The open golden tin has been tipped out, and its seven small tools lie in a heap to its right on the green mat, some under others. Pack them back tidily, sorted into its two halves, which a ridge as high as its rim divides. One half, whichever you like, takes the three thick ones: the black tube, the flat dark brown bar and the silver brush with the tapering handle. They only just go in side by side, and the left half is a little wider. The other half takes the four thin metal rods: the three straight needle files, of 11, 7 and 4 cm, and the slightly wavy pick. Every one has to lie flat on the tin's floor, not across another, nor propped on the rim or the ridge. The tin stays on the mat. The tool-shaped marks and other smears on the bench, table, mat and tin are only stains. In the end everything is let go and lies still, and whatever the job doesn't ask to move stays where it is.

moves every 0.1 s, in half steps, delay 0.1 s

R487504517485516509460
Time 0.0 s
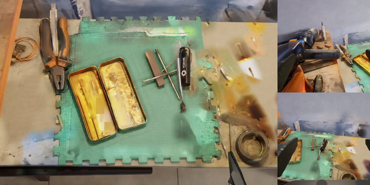C568 R546626279483528594598497518101e570602124 L438625284509533594599505489100e412594123

R476510535469532516460
R440508568462546526460e371596614
R427524589454554531472e382602675
R406542600450556535484
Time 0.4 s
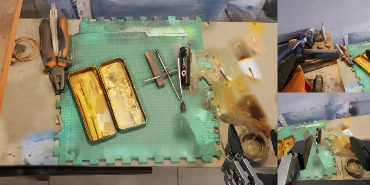C568 R538632291508556582597516480049e555614145 L438625284509533594599505489100e412594123

R410568602438562534492e472566810
R402590608424570539500e485526860
R395612616427570550500e488494839
R417588583442548536500e491478751
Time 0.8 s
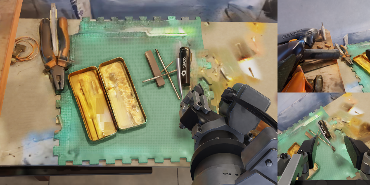C568 R526643306514578562580527447044e550621176 L438625284509533594599505489100e412594123

R457546545465524514500e495476643
R493508518492506500500
R500504500
hold
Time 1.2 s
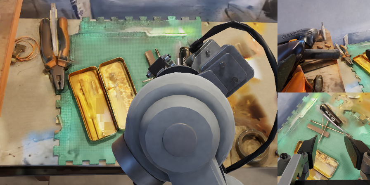C568 R521648312515587548572524435044e549619201 L438625284509533594599505489100e412594123

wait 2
R505504514490482497500
R512506529480466493500
R530516562477456491500
R523514545486474495500
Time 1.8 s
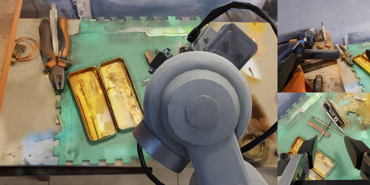C568 R523650319508591540587514452044e549618205 L438625284509533594599505489100e412594123

R517504521496496498500
hold
hold
hold
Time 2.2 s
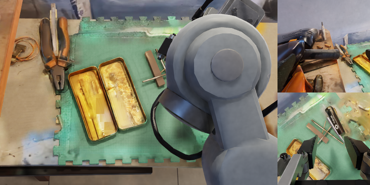C568 R523650321506591541587515453044e551617209 L438625284509533594599505489100e412594123

R505506514506500508500
R510512525513498517500
R519512513509500512500e552504491
R512504501e534500500
R496496500
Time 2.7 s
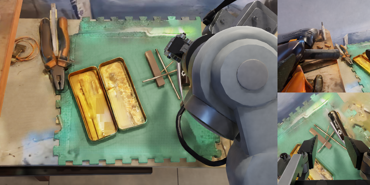C568 R526652323500590545586522454044e556617207 L438625284509533594599505489100e412594123

R496494502
R498496502
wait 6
R504504508500488494500
R507508518499476486500
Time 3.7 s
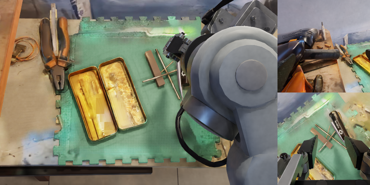C568 R525652323500589545588522458044e560615210 L438625284509533594599505489100e412594123

R513512523497472482500e599464552
R515514523497470482500e612450559
R520512525499470482500
R515514521499470482500
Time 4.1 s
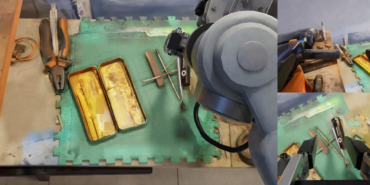C568 R527654327500590544597512477044e576607220 L438625284509533594599505489100e412594123

R513514521487476487500e573414580
R517514521475484489500e558388603
R526504531475490489500
R526504527479492491500
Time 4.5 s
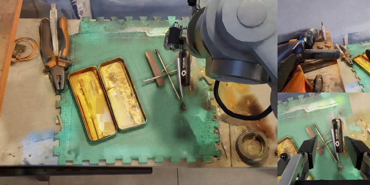C568 R528656330499595531599504490044e587589235 L438625284509533594599505489100e412594123

R521508521484492493500e512394573
R523506521485492491500e504388570
R527504520485494491500
R523504521483494491500
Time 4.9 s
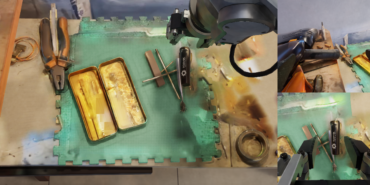C568 R529658333499598519600502495044e588569249 L438625284509533594599505489100e412594123

R521504519488494493500e459380559
R529496520497498490500
R527498510502500492500
R506502500
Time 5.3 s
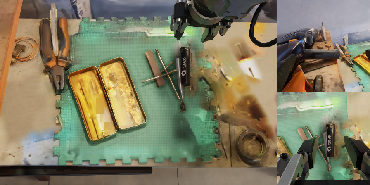C568 R532658335502599513600498497044e584554257 L438625284509533594599505489100e412594123

hold
hold
hold
hold
R500516502502500500480
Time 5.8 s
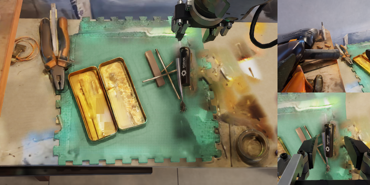C568 R532658335502599514600498498042e583554256 L438625284509533594599505489100e412594123

R500534502506500500480
R502548498506500500485
R500550496506500500500
R502548500e484504505
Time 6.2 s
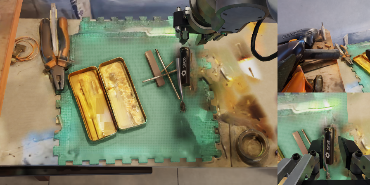C568 R532665336503598519600498497024e583556256 L438625284509533594599505489100e412594123

R500548502e475502510
R506538508
R507530510
R504522504
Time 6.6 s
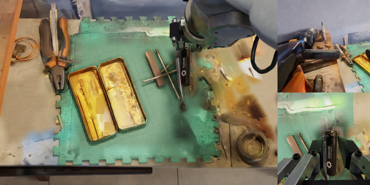C568 R532673337502598519600498497024e579558257 L438625284509533594599505489100e412594123

R502514500
R502506500e494490504
Re494488504
hold
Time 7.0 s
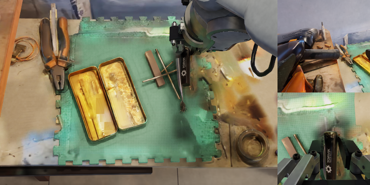C568 R532675337503598519600498497024e578558258 L438625284509533594599505489100e412594123

hold
hold
hold
R498500500500500500476
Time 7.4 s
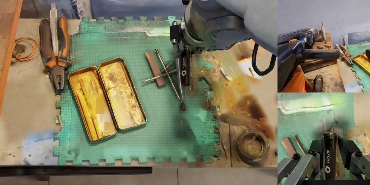C568 R532675337503598519600498497024e577558258 L438625284509533594599505489100e412594123

R500502500500500500476
R500502500500500500480
R500500500500500500480
R500500500500500500480
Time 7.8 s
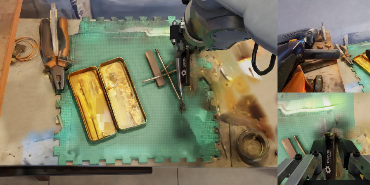C568 R532675337503598519600498497021e578557258 L438625284509533594599505489100e412594123

hold
R500482500
R500464500
R469454492502494502490
R437456482504488502490
R390466467504482502490
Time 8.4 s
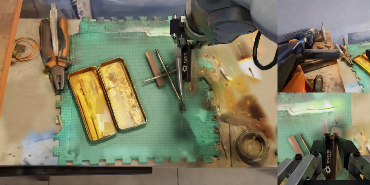C568 R528667336502598521600498500021e578554259 L438625284509533594599505489100e412594123

R367474460504478502490e459484516
R351486455504476502490
R363494456504476500490
R371504458504476500490
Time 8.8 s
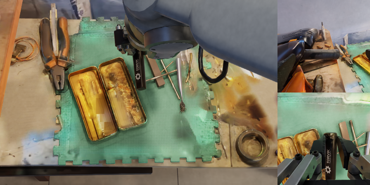C568 R501664328498597524599498515021e570552261 L438625284509533594599505489100e412594123

R375512459504478502490
R406518468504482500490
R435518478504486500490e466526498
R476512493502494500490e488520497
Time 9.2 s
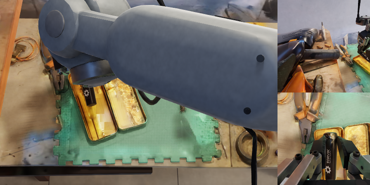C568 R482666322495596527596497528021e560554262 L438625284509533594599505489100e412594123

R492506494
hold
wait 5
R500508500
R498518500500498500490
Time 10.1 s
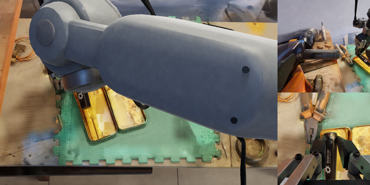C568 R481667321494596526596498529021e558557261 L438625284509533594599505489100e412594123

R498528498
R498536496
R500530498
R500520500
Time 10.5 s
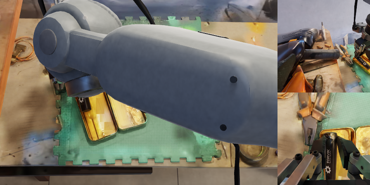C568 R480673321494596526596498530021e557559261 L438625284509533594599505489100e412594123

R500508502
R500504500
hold
hold
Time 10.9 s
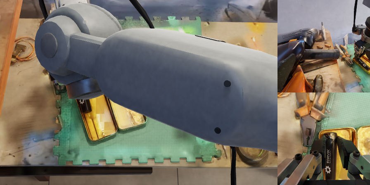C568 R480674321494596526596498530021e556560261 L438625284509533594599505489100e412594123

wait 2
R500502498500500500514
R500500498
hold
R498498500500500500494
R498498500500500500491
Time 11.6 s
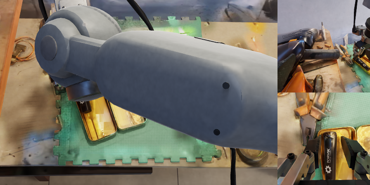C568 R480674321494596526596498530029e556560261 L438625284509533594599505489100e412594123

R498498500500500500493
hold
hold
hold
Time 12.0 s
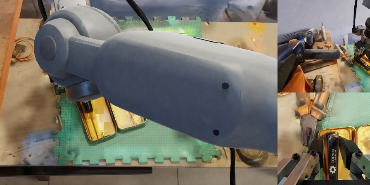C568 R480674321494596526596498530025e556560261 L438625284509533594599505489100e412594123

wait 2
R500482500
R500466500
R531456508498508500500
R561458512494514500500
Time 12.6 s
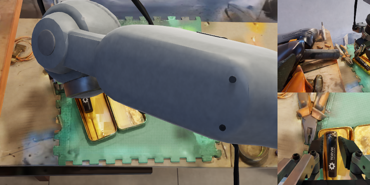C568 R484668321495597525597498526025e562557261 L438625284509533594599505489100e412594123

R605468522492522500500
R626476525492526500500
R640488526490530499500
R636492526488530499500
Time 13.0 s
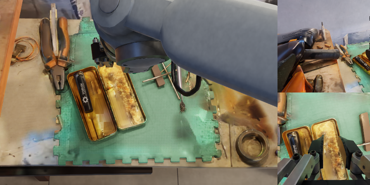C568 R505665326499598520600499510025e572554260 L438625284509533594599505489100e412594123

R632502526490530499500
R636506530492530498500e551514481
R603514520492524500500e531522484
R571518514492522500500
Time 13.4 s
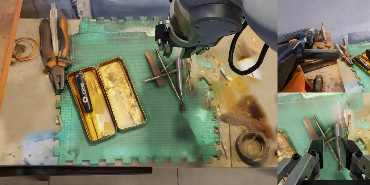C568 R531666331503599512599498489025e581555257 L438625284509533594599505489100e412594123

R530510506494512500500
R510502505
hold
hold
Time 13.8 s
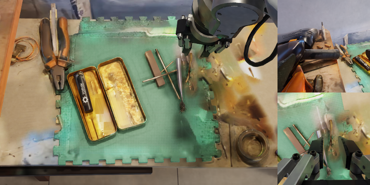C568 R533667332504599510599498485025e582556257 L438625284509533594599505489100e412594123

hold
hold
R504516496500502500489
R506532494500504500489
R506540496500502500492
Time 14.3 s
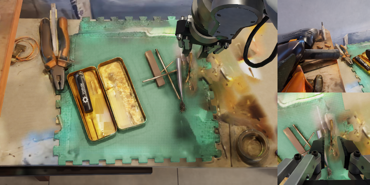C568 R533670331503599510599499484016e581558257 L438625284509533594599505489100e412594123

R504538500
R504530502
R504522502
R504514502
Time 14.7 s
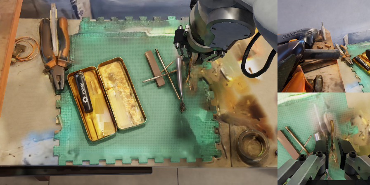C568 R533675332503599510599499484015e579560256 L438625284509533594599505489100e412594123

R504510500
R504506500
R502504500
hold
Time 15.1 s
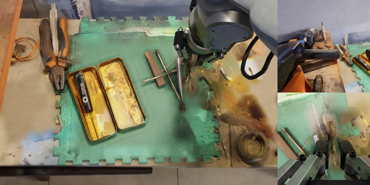C568 R534676332503599510599498484015e578561256 L438625284509533594599505489100e412594123

hold
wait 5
R500502500500500500486
R500502500500500500486
R500500500500500500492
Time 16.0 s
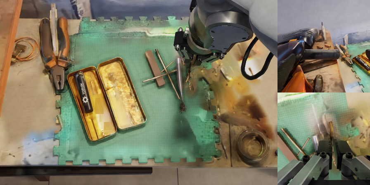C568 R534677332503599510599498484006e578561256 L438625284509533594599505489100e412594123

R502500500500500500495
R502500500500500500495
R500500500500500500495
R500482498
R502462500
R475450487502486500495
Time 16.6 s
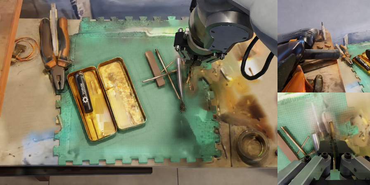C568 R534673331504599510599498485006e580559257 L438625284509533594599505489100e412594123

R448450473502474502495
R410468441498460502495
R396480428498454500495
R387496421498450500495
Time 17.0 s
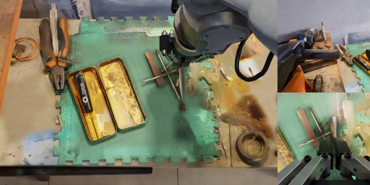C568 R521667322502599511600498508006e581555257 L438625284509533594599505489100e412594123

R387504425498450502495
R418512443498458502495
R443516459500466500495e467478514
R477512479500482500495e479476511
